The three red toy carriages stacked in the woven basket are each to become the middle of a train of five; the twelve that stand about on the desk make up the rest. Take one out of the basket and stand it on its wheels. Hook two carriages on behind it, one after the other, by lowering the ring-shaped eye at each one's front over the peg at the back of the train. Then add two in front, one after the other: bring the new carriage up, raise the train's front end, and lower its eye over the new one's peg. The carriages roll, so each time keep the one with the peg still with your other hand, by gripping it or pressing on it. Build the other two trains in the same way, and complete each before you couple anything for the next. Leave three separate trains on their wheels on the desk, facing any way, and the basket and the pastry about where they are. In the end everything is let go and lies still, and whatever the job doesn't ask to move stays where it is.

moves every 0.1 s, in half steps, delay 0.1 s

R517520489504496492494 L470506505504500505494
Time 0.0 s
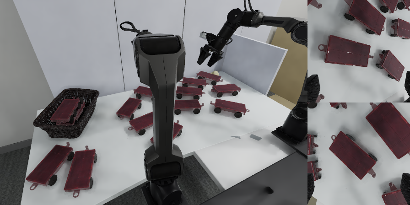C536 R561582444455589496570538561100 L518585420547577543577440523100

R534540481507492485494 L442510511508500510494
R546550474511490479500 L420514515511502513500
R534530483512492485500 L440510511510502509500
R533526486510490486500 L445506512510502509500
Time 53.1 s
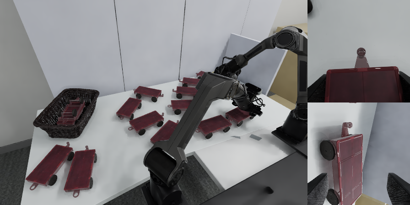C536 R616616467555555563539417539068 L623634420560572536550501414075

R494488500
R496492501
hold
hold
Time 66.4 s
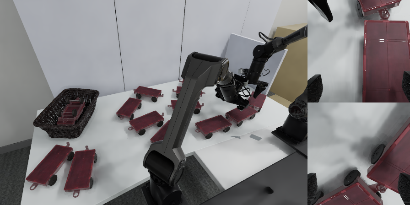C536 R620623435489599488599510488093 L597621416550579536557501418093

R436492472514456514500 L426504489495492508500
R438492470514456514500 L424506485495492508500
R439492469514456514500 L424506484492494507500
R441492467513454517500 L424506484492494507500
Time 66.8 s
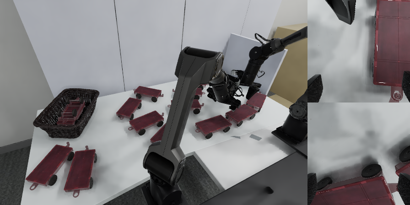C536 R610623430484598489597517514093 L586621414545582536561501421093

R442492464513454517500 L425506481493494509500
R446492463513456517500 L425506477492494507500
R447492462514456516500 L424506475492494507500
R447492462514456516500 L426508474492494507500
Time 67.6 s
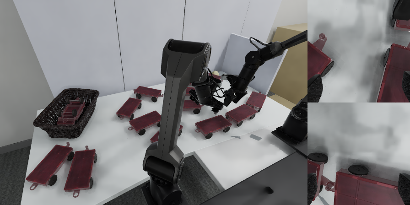C536 R593622417474596490574526562093 L562620407537587533566501425093

R440492465514456516500 L430506466489492506500
R442492464514456516500 L429508464489494506500
R441494462514456516500 L429508464488496507500
R442494460513456517500 L430508462488496507500
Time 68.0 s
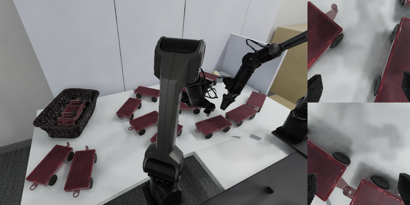C536 R584621411469594490553526581093 L551620402533589531570499429093

R442496460513456517500 L432508459487494505500
R444496459514456516500 L431508457489494504500
R442494460514456516500 L431508457489496506500
R442494460514458516500 L435508456489496504500
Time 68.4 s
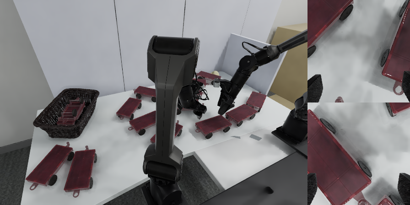C536 R576621403464593487529524593093 L540620397530591528573497432093

R440492460515458518500 L437508455487494505500
R439490461516458520500 L436508453486494503500
R438488459516456520500 L437508451486494503500
R440488458516458520500 L439508450486496503500
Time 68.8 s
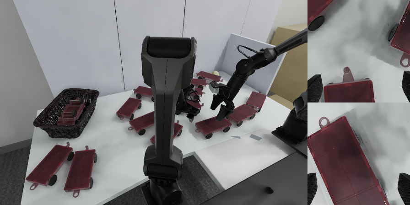C536 R568621396461591484503519598093 L530620391527593525576495435093

R442488460513460519500 L443506451486496503500
R456490474509472514500 L461506463490498502500
R462490478509476514500 L466508466490500502500
R465490479509478514500 L467508468490500502500
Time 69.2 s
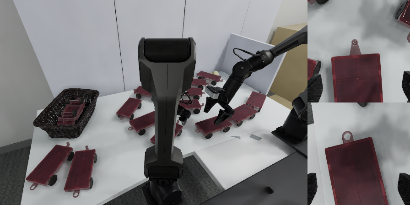C536 R562621389458589481481512597093 L522619385525594523578494438093

R466490478509480512500 L471508468490498502500
R468490482508484510500 L474506471490498502500
R471490485506486511500 L478506474492500501500
R474490486506488511500 L480506475492500501500
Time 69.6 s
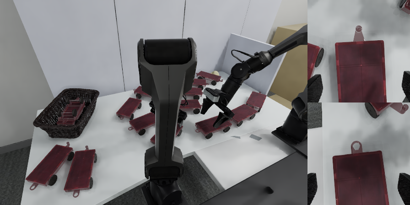C536 R558621386456588479470508595093 L517619383524595521580493440093

R474490488505488509500 L483508477492500501500
R474490488505490509500 L485508476492500501500
R475490490505490509500 L485506476492500501500
R477490489503490508500 L487506477494500500500
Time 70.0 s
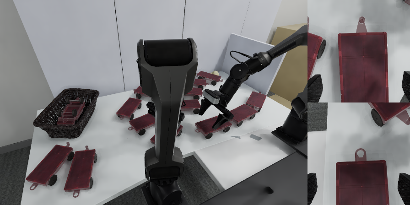C536 R556621384455587479464504593093 L515619381524595520580492441093

R481490494503494508500 L490506480494502500500
R484490497502496506500 L494508485494502500500
R487490499 L497506486494502500500
R489492498 L498506488
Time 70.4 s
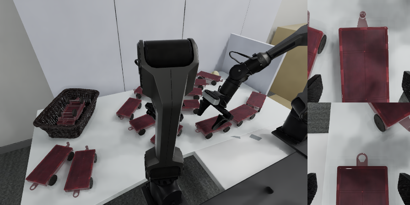C536 R555621383455586478461503592093 L514619380524595520580492441093

R489492498 L498506488
R489492498 L498506488
R489492500 L498506490
R492494501 L500506494
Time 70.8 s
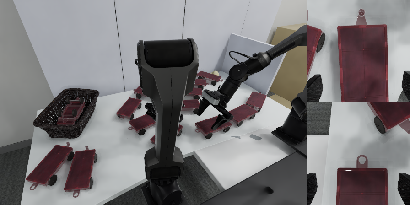C536 R554620383454586478460502592093 L513620379524595518580492441093

R496498501 L500504496
hold
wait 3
R500514500498500501500 L504520499501500497500
R498528501496498501500 L508540499500500496500
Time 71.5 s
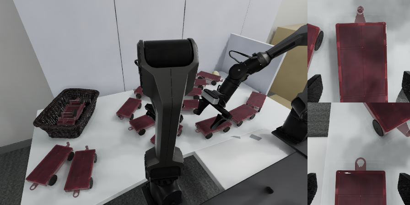C536 R553620383453586478460502592093 L513620378524596517580491441093

R501538502 L508544499
R507542506499502498500 L504536505504498500500
R509542507 L502532506
R509542507503504497500 L502532506
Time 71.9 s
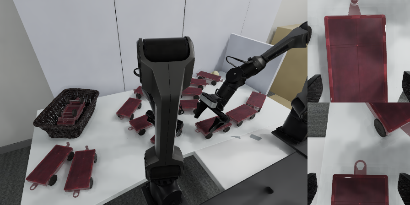C536 R552625383452585477459502591093 L514627376525596515580488441093

R510538505 L504534505
R510534503 L505534507
R509530501 L505530507
R510528498 L505528507503498501500
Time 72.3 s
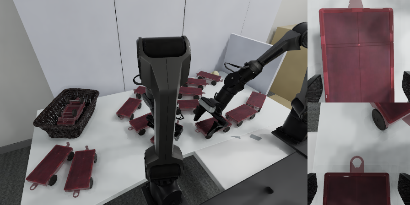C536 R552630384452585479461501592093 L514633375525596515580489441093

R510524498 L504516505
R510524498 L502508506
R510516498 L502502506
R512512498 L502500506
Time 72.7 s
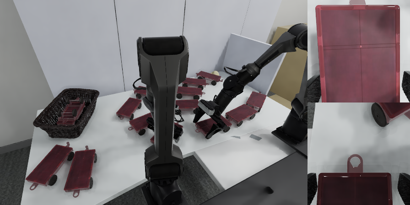C536 R552633384452585480461500592093 L515636376525596516580489442093

R512508498 L502498506503500501469
R510506498 L502496506503500501469
R510506498 L501494504502500499482
R510506498 L500492504502500499489
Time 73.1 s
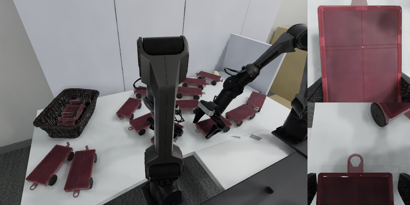C536 R552634384452585480461500592093 L515636376525596516580489441074

R510504498 L500474504503500501489
R508502499 L498456505503500501489
R504500499 L501440504503508501490
L504434505502514499490
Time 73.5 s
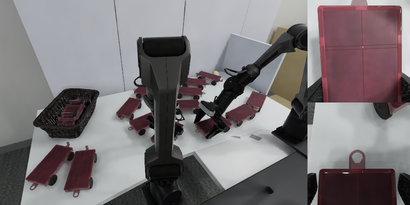C536 R553635384453586480461501592093 L515633376524596516580490441074

R499498498498500501469 L509450501502528499490
R499498498498500501469 L512468498503538501490
R499498498498498501482 L513482495503544501490
R499498498500498500489 L514486497503548501490
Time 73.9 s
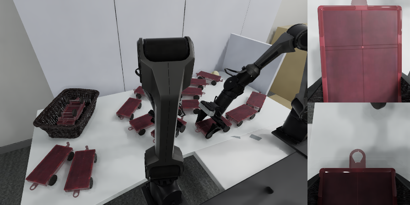C536 R553635384453586480461501592074 L516627374527596512571489430074

R499498498500498500489 L514486497503550501490
R499498498498500501489 L513488495503550501490
L512492491503550501490
L512492491503550501490
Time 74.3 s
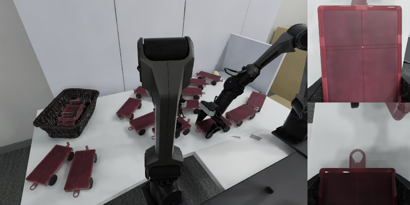C536 R554635384453586479461501592074 L518625373529596505550490414074

L509508495502540499490
L506518498500528500490
L504520500500518500490
L505518507503510501490
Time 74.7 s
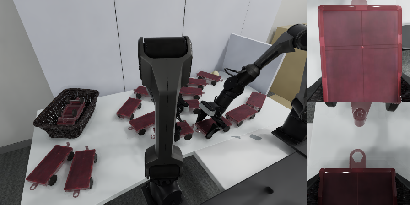C536 R554635384453586479461501592074 L520628371529596498531489406074

L503516508
L503516508
L501514504
L503514503
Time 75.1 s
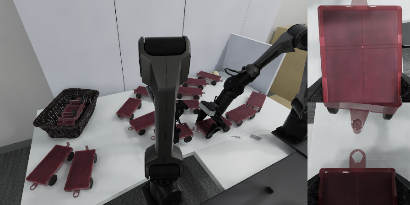C536 R553635384453586479461501592075 L520631372528596498528490405074

L503514501
L503514501
L501508504
L501502504
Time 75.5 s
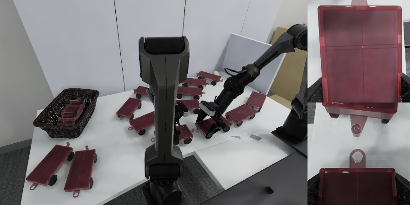C536 R553635384453586479461501592075 L520633372529596498528490405074

hold
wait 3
R500486500 L500502504
R500472500 L496506506501500502490
R498460501 L494508507500500504490
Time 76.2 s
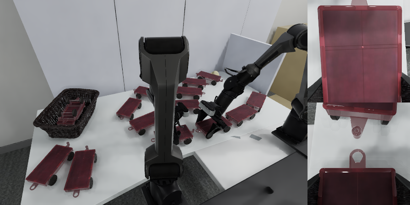C536 R554634384453586478462503592075 L520634372529596498528490405074

R497454503 L493508509500498506490
R494460507 L495504508
R491470505 L495502508
R489480506 L496500508
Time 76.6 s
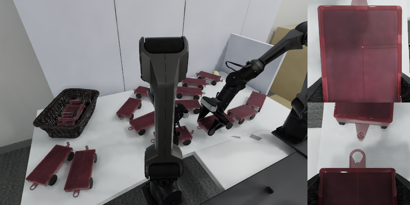C536 R555629383454586478462504592075 L519635372527596498529490405074

R489486506 L496498508
R489488506 L506498511
R489488506506498504490 L515498512
R489488506506498504490 L519498512
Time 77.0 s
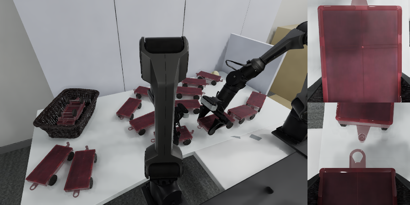C536 R555628383454586477462504592075 L520635372527596498529490405074

R489488506 L519498512
R491490505 L515498512
R493498505 L514498510
R495504504 L514498510
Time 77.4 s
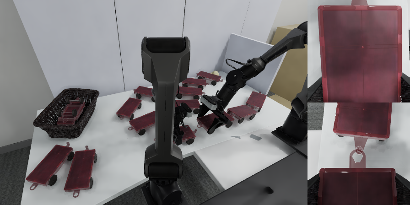C536 R554627384454586478461502592075 L523635373526596498529490405074

R497508503 L512498510
R498510501 L508498510
R498512501 L503498508
R501512502 L500498506
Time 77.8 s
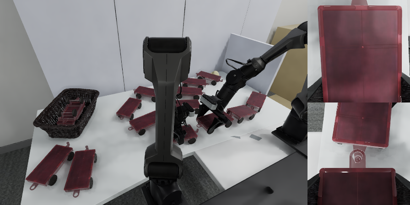C536 R553627383453585478460502592075 L525635374526596498529490405074

R503514501 L498498507
R503512503 L498498507
R503512503 L500498506
R505512502 L500500504
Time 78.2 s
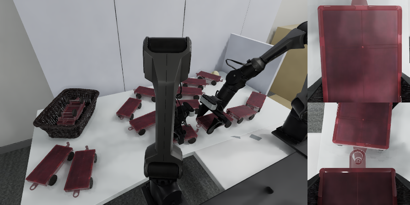C536 R553627383452585478460501592075 L525635374526596498529490405074

R503510501
R504508500
R504506500
R504504499
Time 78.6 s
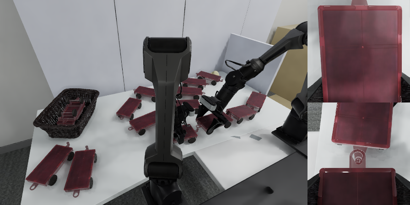C536 R553628384453586479461501592075 L525635375526597498529491405074

hold
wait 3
R501502504
R501504508
R503508508
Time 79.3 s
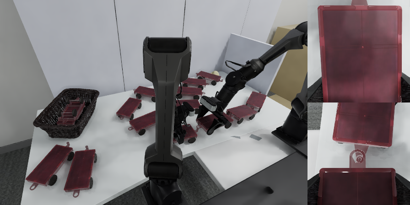C536 R553628384453586479460501592075 L525635375526597498529491405074

R502508506
R501508504
R500508504
R500510504
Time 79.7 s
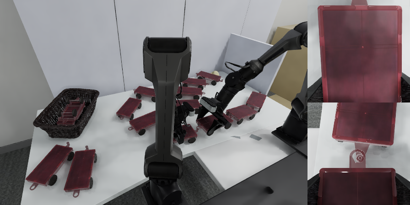C536 R554630384453586478460501592075 L525635375526597498529491405074

R500510504
R500510504
R500510504
R501512504 L500502500
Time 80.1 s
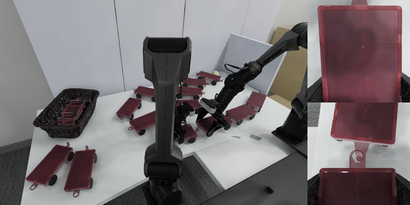C536 R554631384453586478460501592075 L525635375526597498529491405074

R501514504 L499506498
R501518504 L499508498
R501512504 L499508498
R501512504 L501506497
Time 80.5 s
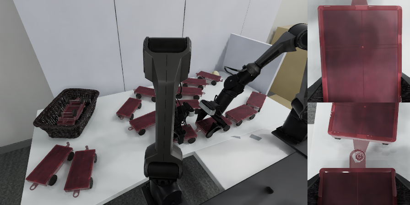C536 R553634384453586479460501592075 L525635375526597498529491405074

R501512504 L500504496
R501510504 L500504496
R501508504 L500504496
R505508502 L500504496
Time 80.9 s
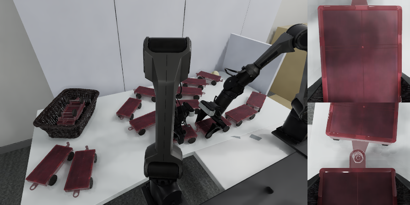C536 R553635384452585479461501592075 L525635375526597498529491405074

R505508502 L500504496
R505508502 L500504496
R505508502 L499504496
R505508502 L499504496
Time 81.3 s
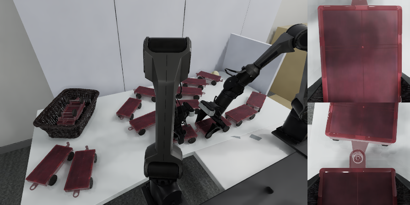C536 R553635384452585479461501592075 L525635375526596498529491405074

R505506502 L499504496
R503506503 L499502496
R503506503 L499502496
R503506503 L499502496
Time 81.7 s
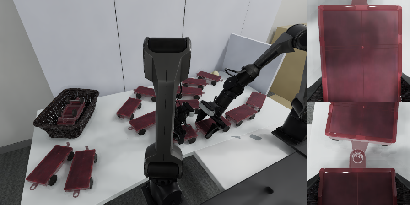C536 R553635384452585479461501592074 L525636375526596498529491405074

R503506501 L499502496
R503504501 L499502496
R503504501
R502504499
R502504499
R502504499
R502504499
R502504499
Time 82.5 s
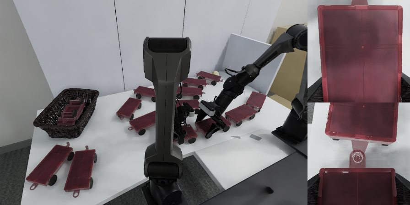C536 R553635384452585479460501592074 L525636375526596499529491405074

R502504499
R502504499 L499498498500502500521
R502504499 L500496500500502500521
R502504499 L495448510502500499513
R502504499 L494400524
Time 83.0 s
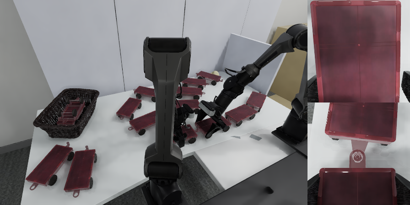C536 R553635384452585479460501592074 L525636373526597497528490405093

R502504499 L471404543506492500500
R502504499 L449432557507486502500
R502504499 L436458562508482504500
R502504499 L450470550507486502500
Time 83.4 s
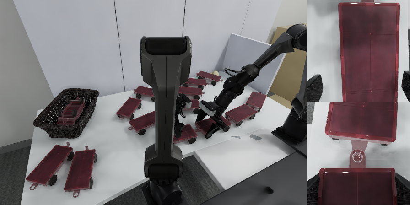C536 R553635384452585479460501592074 L519626378525597499531491405093

R502504499 L448476549506486504500
R502504499 L440478552506486504500
R502504499 L430476558507482506500
R502504499 L445478548507486506500
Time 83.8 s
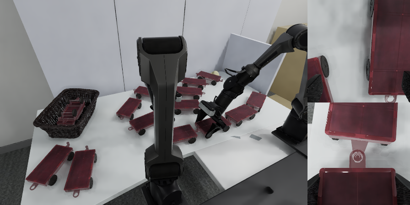C536 R553635384452585479460501592074 L510624385522598502538493408093

R502504499 L449478542505486507500
R502504499 L451478540505486507500
R502504499 L463480533504490505500
R502504499 L462480531506490504500
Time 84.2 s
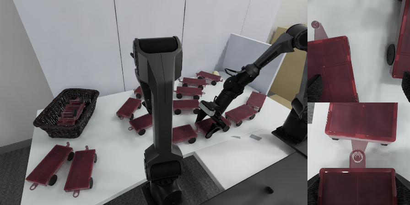C536 R553635384452585479460501592074 L502623391518598504544496410093

R502504499 L466480530505490502500
R502504499 L468480529505490502500
R502504499 L471480526503490503500
R502504499 L474480522503492503500
